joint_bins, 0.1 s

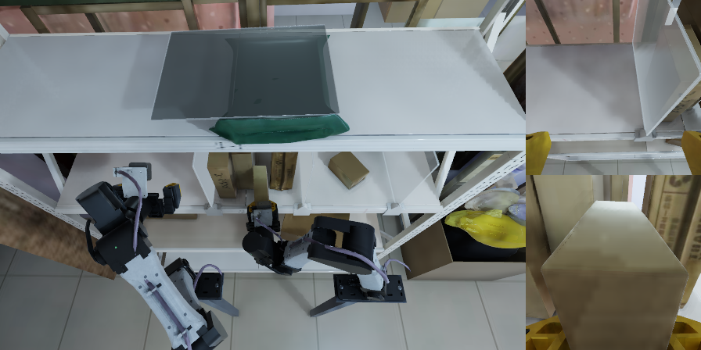R joints 77 114 42 52 71 18, 239 52 103, 99 7 -12, 8 -100 4, 39. L joints 40 40 65 -66 33 25, 195 324 313, 84 -1 -55, -1 -100 1, 94. Camera -127 23 961, 48 3 -87, 2 -100 -2

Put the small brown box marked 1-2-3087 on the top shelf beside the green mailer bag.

130 126 128 124 129 130 0 128 128 128 128 128 128 255
